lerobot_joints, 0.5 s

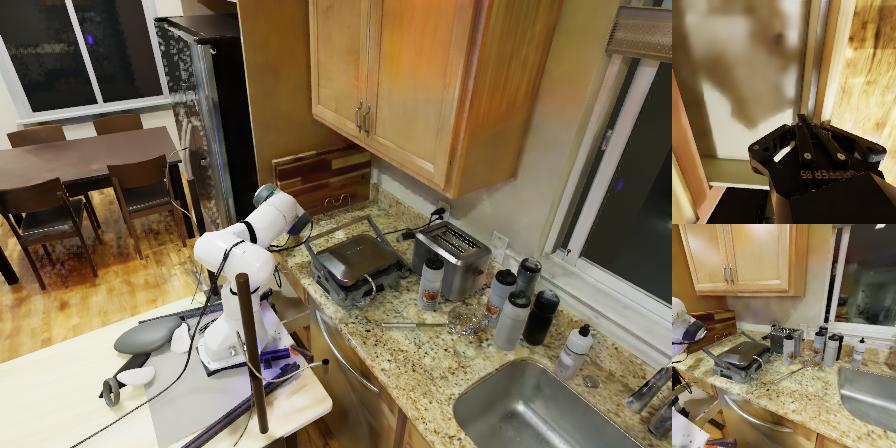R joints 32 82 35 -97 -88 141 34, 155 499 -231, 5 -6 -100, -100 -2 -5, 0. Camera -223 -925 1085, 44 72 -54, 85 -52 0
{"j1.pos": 32.1, "j2.pos": 82.0, "j3.pos": 35.2, "j4.pos": -96.8, "j5.pos": -88.4, "j6.pos": 140.6, "j7.pos": 33.8, "grip.pos": 1}

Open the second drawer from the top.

{"j1.pos": 33.8, "j2.pos": 82.1, "j3.pos": 34.6, "j4.pos": -96.8, "j5.pos": -87.1, "j6.pos": 141.7, "j7.pos": 35.3, "grip.pos": 1}
